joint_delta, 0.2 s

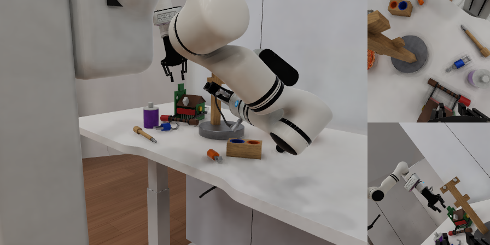R joints -7 119 -78 -44 -68 -95 80, 260 -98 160, 47 88 2, 74 -38 -55, 36. L joints -56 -96 78 49 133 100 -51, 433 213 162, 5 -22 -97, -67 71 -20, 31. Camera -362 -607 282, 69 68 -24, 70 -71 0

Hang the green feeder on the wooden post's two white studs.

R500500503500497499500499 L502497539542530483535499
